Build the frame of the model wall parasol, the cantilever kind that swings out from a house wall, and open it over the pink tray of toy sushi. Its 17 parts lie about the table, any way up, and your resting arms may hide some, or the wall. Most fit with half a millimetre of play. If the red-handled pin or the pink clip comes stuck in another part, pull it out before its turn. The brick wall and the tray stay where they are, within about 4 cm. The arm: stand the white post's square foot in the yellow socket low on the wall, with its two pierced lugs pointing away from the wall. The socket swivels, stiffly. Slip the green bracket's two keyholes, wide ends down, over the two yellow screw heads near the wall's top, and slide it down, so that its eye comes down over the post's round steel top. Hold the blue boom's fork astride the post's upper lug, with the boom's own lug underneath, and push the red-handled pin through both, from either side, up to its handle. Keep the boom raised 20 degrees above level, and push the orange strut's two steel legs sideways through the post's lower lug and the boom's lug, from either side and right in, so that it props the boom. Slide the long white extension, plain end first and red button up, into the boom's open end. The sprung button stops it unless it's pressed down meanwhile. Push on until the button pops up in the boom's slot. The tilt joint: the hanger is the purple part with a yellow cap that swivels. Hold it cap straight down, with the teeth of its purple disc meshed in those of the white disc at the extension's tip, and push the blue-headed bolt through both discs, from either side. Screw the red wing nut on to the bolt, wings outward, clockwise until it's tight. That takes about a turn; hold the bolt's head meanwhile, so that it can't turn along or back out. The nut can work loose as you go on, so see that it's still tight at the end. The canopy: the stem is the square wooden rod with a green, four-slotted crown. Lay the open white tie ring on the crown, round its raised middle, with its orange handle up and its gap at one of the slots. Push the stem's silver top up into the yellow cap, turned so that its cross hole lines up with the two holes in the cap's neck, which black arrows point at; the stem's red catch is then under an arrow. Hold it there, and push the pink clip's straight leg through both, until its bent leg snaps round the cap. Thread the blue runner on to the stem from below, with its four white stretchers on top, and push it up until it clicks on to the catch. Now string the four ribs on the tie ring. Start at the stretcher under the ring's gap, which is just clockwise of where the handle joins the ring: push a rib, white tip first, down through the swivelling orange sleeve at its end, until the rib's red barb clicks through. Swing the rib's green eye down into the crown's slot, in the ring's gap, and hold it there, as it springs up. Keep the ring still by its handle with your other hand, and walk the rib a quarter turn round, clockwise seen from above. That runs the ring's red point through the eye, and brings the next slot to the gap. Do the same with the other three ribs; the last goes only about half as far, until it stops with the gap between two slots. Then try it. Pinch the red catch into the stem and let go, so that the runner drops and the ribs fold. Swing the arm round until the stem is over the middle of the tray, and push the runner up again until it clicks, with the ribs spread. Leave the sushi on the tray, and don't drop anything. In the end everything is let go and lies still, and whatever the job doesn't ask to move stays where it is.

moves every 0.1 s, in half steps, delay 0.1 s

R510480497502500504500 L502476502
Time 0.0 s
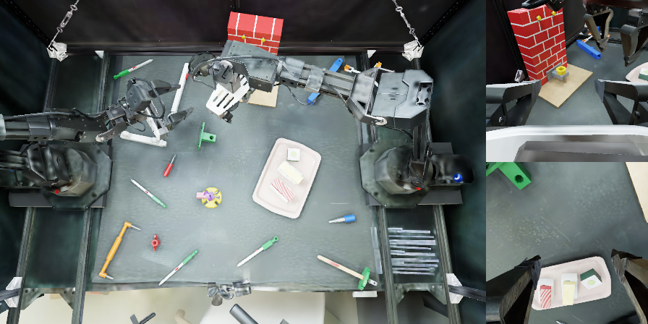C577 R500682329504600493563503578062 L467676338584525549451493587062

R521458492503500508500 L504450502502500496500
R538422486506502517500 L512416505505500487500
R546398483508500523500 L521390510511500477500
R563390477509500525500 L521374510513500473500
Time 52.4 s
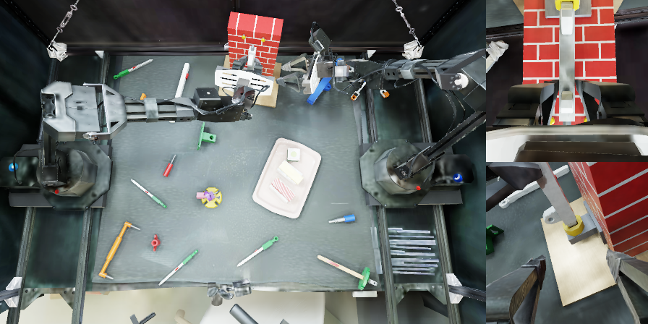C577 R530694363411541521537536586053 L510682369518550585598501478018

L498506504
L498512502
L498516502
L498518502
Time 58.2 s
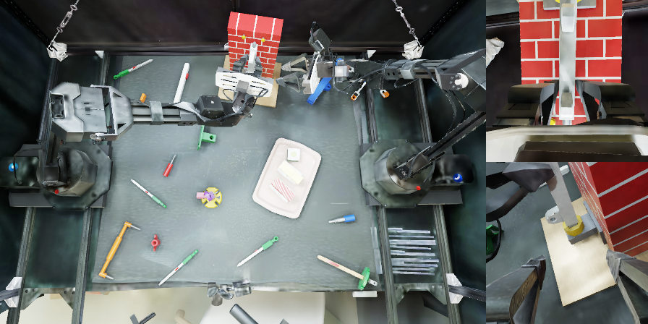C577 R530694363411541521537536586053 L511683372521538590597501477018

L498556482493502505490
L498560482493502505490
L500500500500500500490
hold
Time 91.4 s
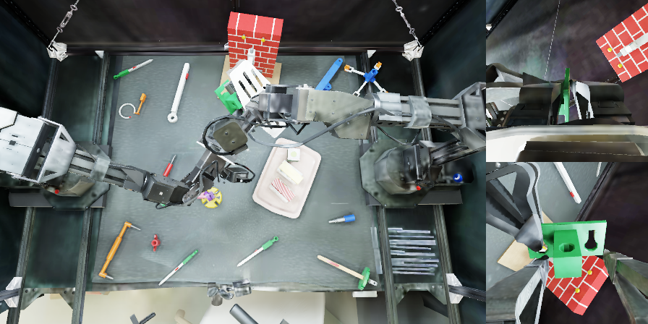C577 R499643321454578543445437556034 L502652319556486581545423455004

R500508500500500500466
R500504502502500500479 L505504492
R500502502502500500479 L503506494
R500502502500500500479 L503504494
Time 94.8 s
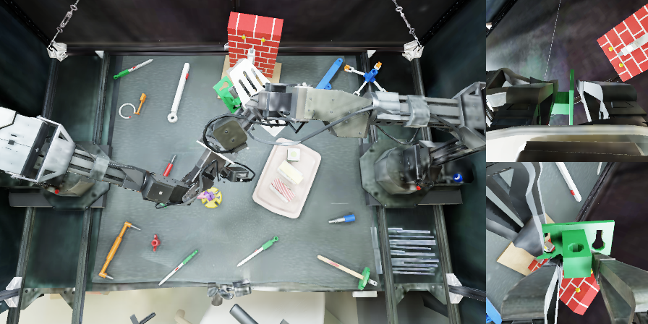C577 R500644323455578544445437555022 L502652319557486581545423455020

R501500492 L498504500
R499500492 L498504500
R499500492 L498506502
R499500492 L498506500
R499500492 L498506500
R501498492
R501498492 L498506500
R499500492 L498506500
R501498494 L498504500
R501498494 L498506502
R501498492 L498506502
R499498492 L498504500
R499498492 L498504502
R501498492 L498506502
R501498492 L498506502
R501498492 L498506502
R501498492 L498506500
R499498492 L498506502
R501500492 L498504502
R501498492 L498504500
R501500492
R501498494
R499500492 L500504500
R501498494
R499498492
R501498492
R499498492
R499496492 L490504485
R501498494 L479508472500498500500
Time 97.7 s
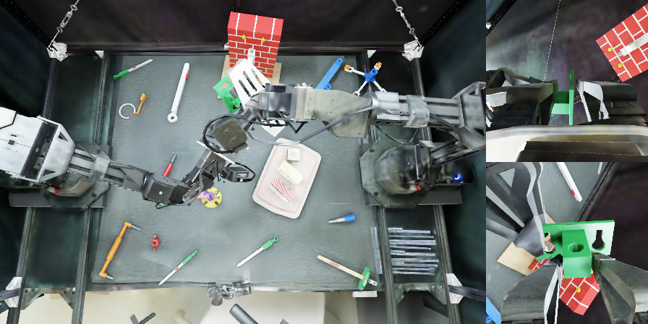C577 R500644323455578544445437555022 L502652319556486582545422456020

R501498492 L467512452
R501500494 L460510443
R499500492 L456510441
R499498492 L456508443
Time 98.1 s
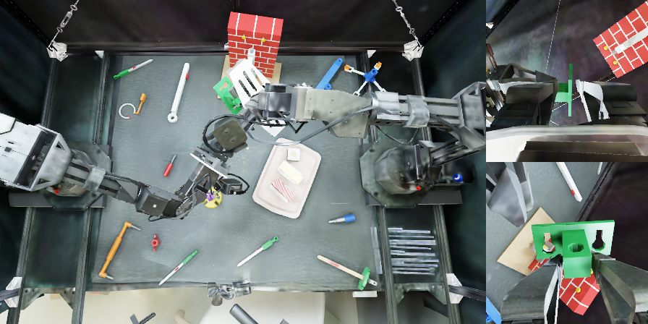C577 R500644323455578544445437555022 L496654309556486582545422456020

R499498492 L459488473492498495500
R501498494 L462472500485496490500
R501498492 L457454524475494487500
R501498494 L454450531469492485500
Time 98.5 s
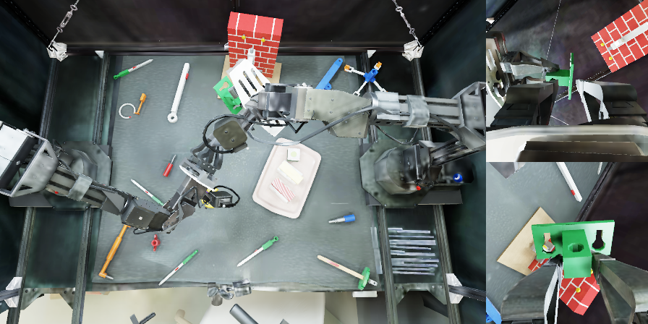C577 R500644323455578544445437555022 L490650306554490584542417463020

R499496494 L448448533466494482500
R501500494 L444450534466494482500
R503508510507500495490 L442454532464496482500
R507516529513502487490 L443458528462498482500
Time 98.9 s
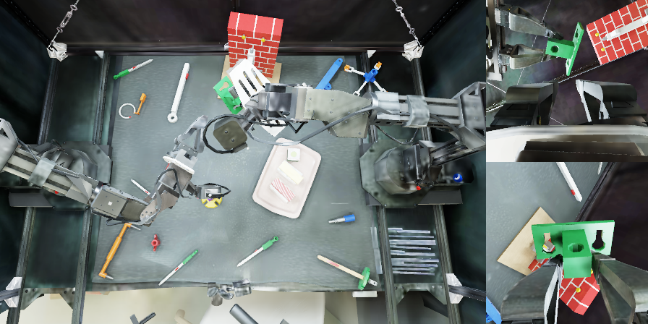C577 R500644323455578544445437555022 L481641312551502586532407483020

R511528543522502478490 L445464524462500482500
R515532552527502473490 L445468522464500482500
R516530556529502469490 L446472520464502482500
R518526558532502467490 L448476517464502482500
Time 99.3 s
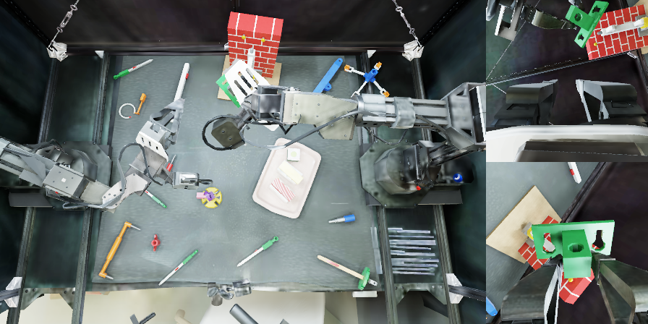C577 R501649331467576556436438546022 L471634316551516584520402506020

R518522558534502467490 L451480511466504482500
R520518558534502467490 L451484511466506482500
R520514556534502467490 L451486507466508480500
R520512554532502467490 L453486503466508480500
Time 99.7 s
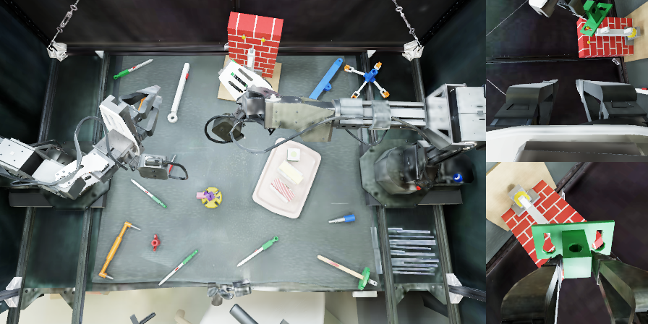C577 R504653340481569570425444535022 L461629318556526578507404527020

R521508550532502465490 L456490499466510480500
R519504550532502465490 L458490498468510480500
R517500548534502465490 L460492494468512480500
R517496546534504467490 L460492494468514480500
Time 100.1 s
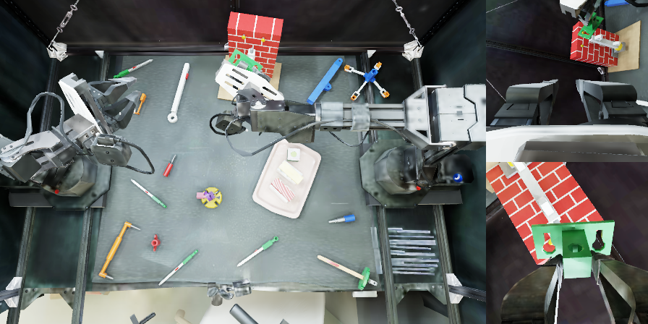C577 R506655349494557582415455525022 L451625319564533569495412547020

R517494544534504465490 L465494490472514481500
R514492540534502465490 L469496489474514483500
R512490537534502465490 L485502488485510490500
R510486535534502465490 L499506492494506497500
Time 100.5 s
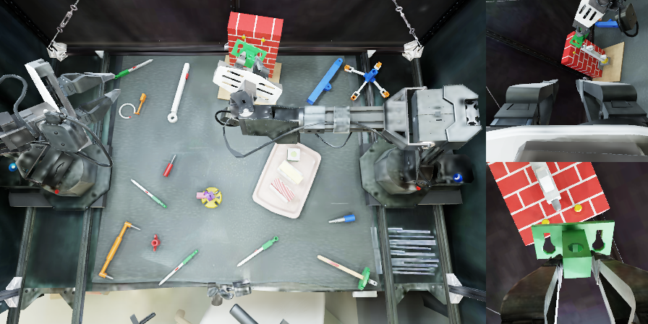C577 R508655356504540592407468519022 L444622319573536559488422562020

R511486533534504465490 L509510491
R509486531534504465490 L513510491504504504500
R505486527534504465490 L513510493504502504500
R503488525536502466490 L511510493504502504500
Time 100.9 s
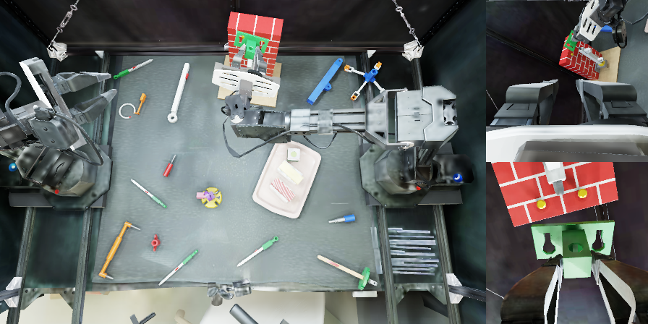C577 R508654361511520597402484515022 L443622319573536558488423563020

R502490522534502467490 L513510493504502504500
R500494520531502469490 L511510493504502504500
R502500516520502480490 L511510493504502504500
R507504513511504489490 L511508493504502504500
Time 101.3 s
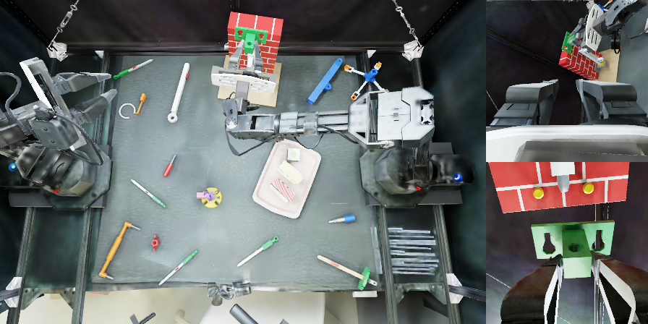C577 R507655365513502599401498513022 L443623319573536558488423563020

R509506509507502495490 L511508493504502504500
R507506507 L513508495504502504500
R507504507 L513508495
R507506507504502496490 L513508495
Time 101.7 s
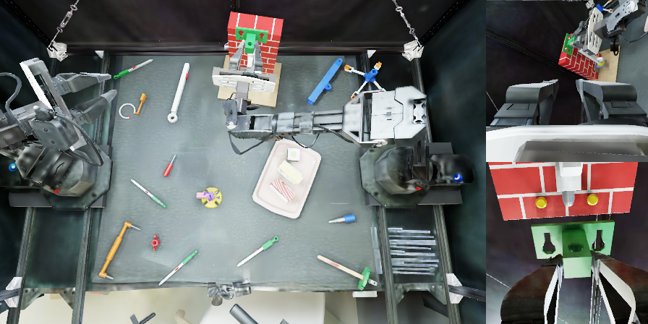C577 R508658366514501599401500514022 L444623319574536557488423563020

R505504507 L511508495504502504500
R506500505 L511508495504500504500
R506494503 L510508497504500504500
R506490501 L510508497504500504500
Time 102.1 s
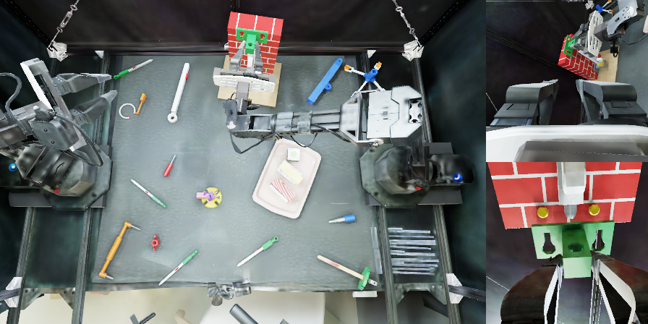C577 R508660367514500599401501514022 L443623319573536557488424563020

R504490500 L513508495506502505500
R506490501 L513506495506502505500
R504490500 L513506495504502504500
R504490498 L513508495504502504500
R504488498 L510506497504502504500
R504490498 L513506495506502505500
R504490500 L510506497506500505500
R504488500 L513506495504502504500
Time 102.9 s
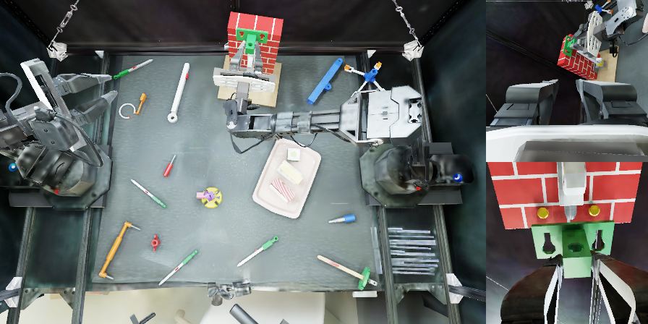C577 R508660367514500599401501514022 L444623319574536557488423563020

R506490499 L512508497504502504500
R504492498 L513506495
R504492500 L510506497506500505500
R504490500 L510506499506500505500
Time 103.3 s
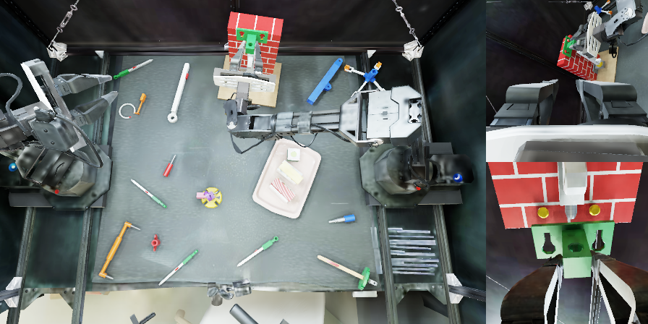C577 R508660367514500599401501514022 L444623318574536557489424563020

R504492500 L510506499506500505500
R504490500 L510506497
R504490498 L513506495
R504490500 L510506497
R504490500 L513506495
R504490500 L513506495
R504490500 L511506495
R502490498 L512506497
R504490500 L513506495
R504490500 L513508495
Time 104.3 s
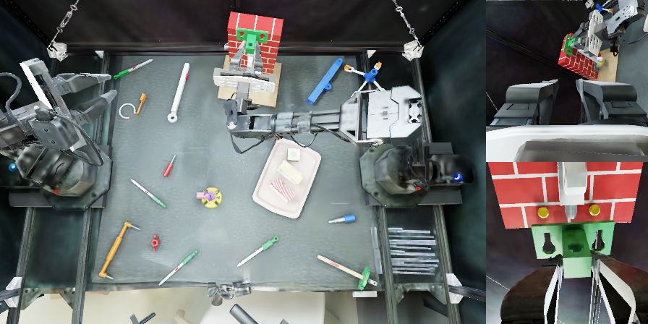C577 R508660367514500599401501514022 L443623319573536557488423563020

R498480480502500502490 L513506495
R494470461502500504490 L513506495
R494472463 L513506495
R491464467502498518490 L513506495
R497452475504500535490 L513506495
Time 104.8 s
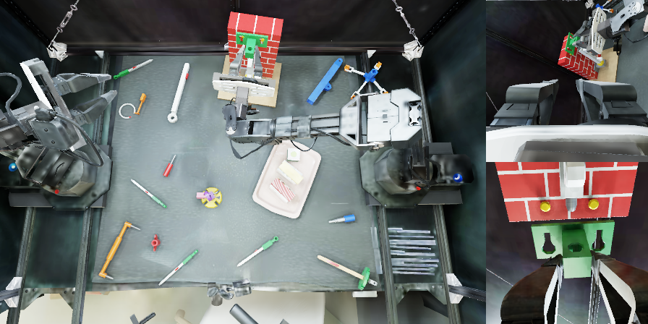C577 R507659362514499599401500514022 L443623319573536557488423563020

R500448482505500545490 L513506495
R499448486507500547490 L513506495
R499452488507500549490 L513506495
R503454492507500549490 L513506495
